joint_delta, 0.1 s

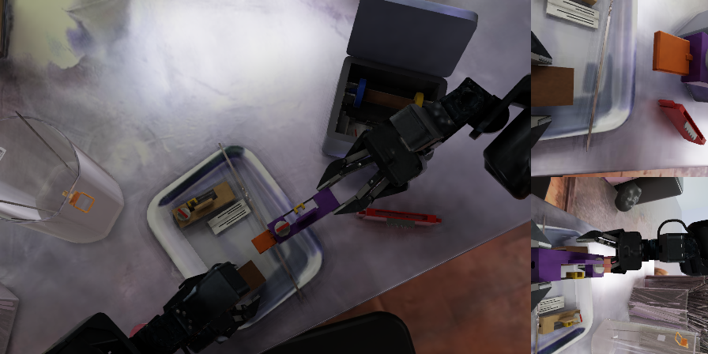R joints -12 -44 34 -95 -19 -4 76, 321 -104 148, -28 87 -41, 95 30 -2, 30. L joints 0 50 -50 -132 22 50 -10, 241 56 50, 23 -59 -77, -93 -38 1, 47. Camera 206 25 1006, 19 -5 -98, -26 -97 0

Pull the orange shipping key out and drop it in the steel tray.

R500500500500500500500470 L529575573412561499504501
